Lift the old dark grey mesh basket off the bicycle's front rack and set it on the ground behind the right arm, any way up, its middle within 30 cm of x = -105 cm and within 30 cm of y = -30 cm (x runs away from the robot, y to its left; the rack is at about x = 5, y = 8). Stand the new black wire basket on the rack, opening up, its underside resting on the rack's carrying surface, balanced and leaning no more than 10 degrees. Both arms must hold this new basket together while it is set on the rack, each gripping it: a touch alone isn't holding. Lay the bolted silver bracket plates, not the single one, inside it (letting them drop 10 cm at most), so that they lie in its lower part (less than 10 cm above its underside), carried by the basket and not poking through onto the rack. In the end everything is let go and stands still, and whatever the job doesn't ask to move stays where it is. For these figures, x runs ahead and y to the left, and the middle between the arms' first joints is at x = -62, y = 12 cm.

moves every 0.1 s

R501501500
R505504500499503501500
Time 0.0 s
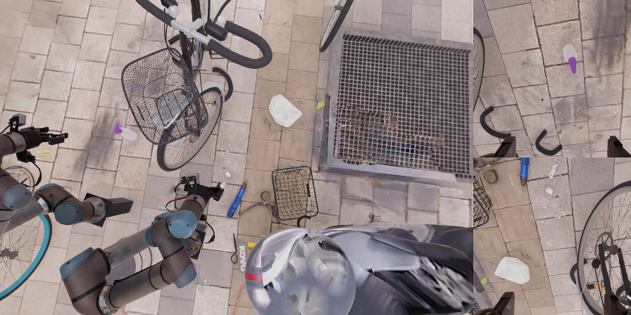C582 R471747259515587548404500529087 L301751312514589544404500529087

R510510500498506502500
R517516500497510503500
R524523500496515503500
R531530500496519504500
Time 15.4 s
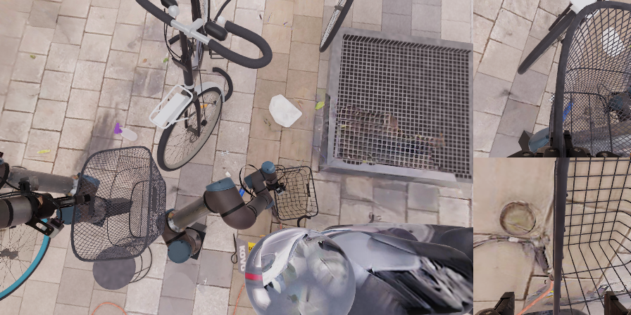C582 R564893239524582448597479513087 L369703239536593511592463513006

L424532454489515497494
L424539462488516498494
L429544471488515500494
L439544480489514501494
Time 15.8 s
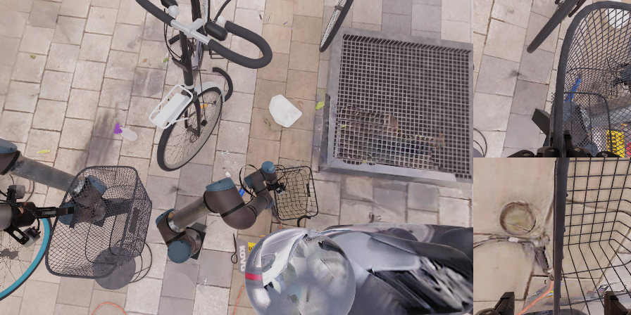C582 R564893239524582448597479513087 L351710229539592498592461505006

L451540488490512501494
L465531493493509501494
L478521497495506501494
L487513499497503501494
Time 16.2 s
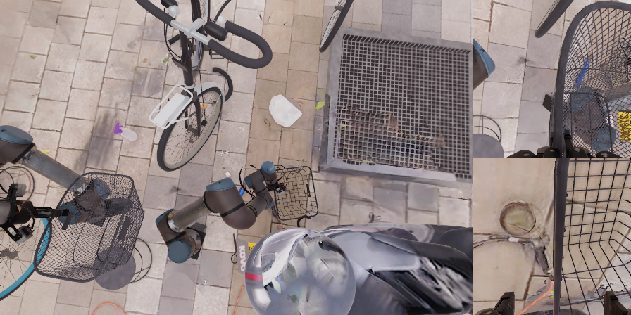C582 R564893239524582448597479513087 L342718226537592488593462500006

L493507500
L497504500
L498502500
hold
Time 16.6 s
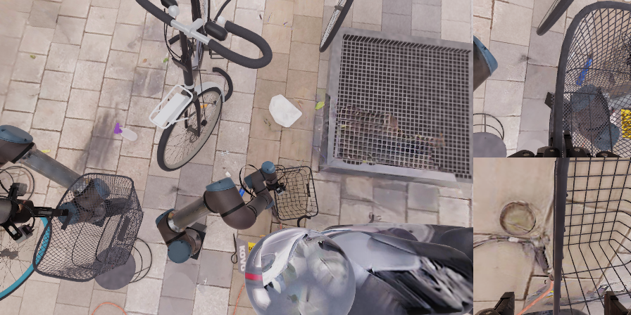C582 R564893239524582448597479513087 L341719226537592487593463500006

hold
hold
L504504492501503500494
L515514471503511502494
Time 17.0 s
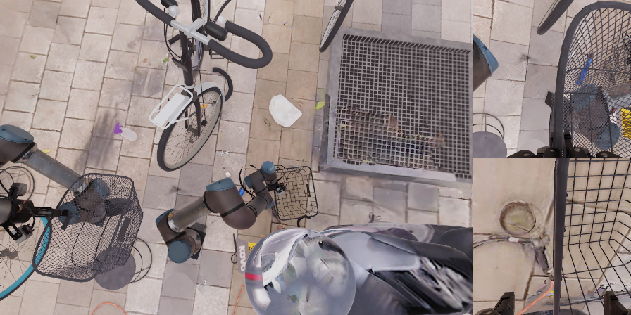C582 R564893239524582448597479513087 L341720226537592487593463499006

L528530440505523503494
L540550406507535505494
L535546416507531505494
L536563397507539506494
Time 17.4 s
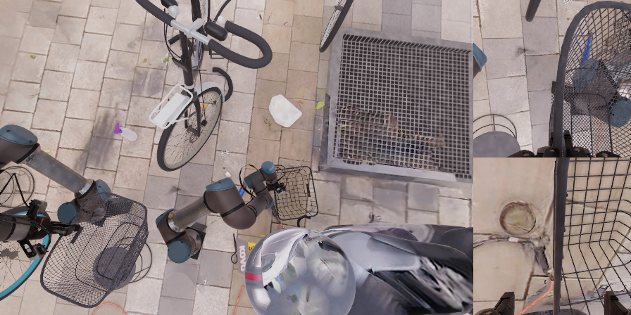C582 R564893239524582448597479513087 L349729209530594484591467477006

L531579387508545507494
L523567408506538505494
L518580401506542506494
L510585406505543506494
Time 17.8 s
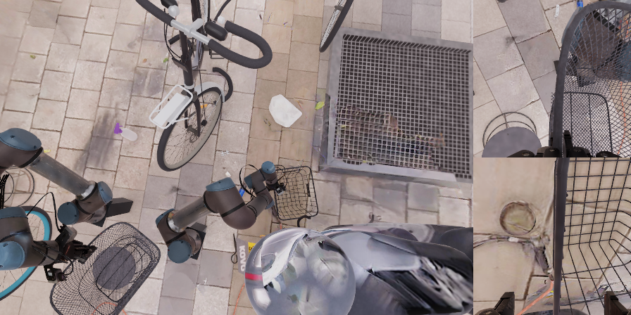C582 R564893239524582448597479513087 L355746185520596481580473446006

L504586412504541506494
L500574429503535505494
L498552452502524503494
L498532472501515502494
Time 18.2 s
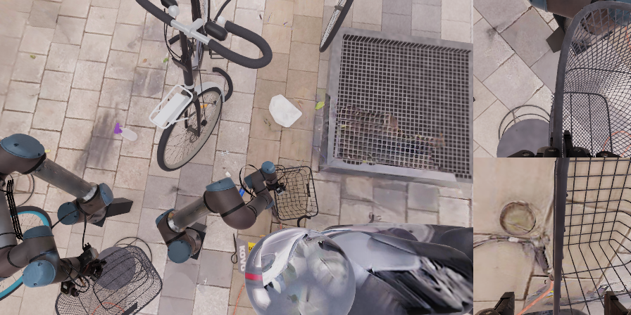C582 R564893239524582448597479513087 L356763167509597479562478424006

L499517485500508501494
L499508493500504500494
L500504496
L500502498
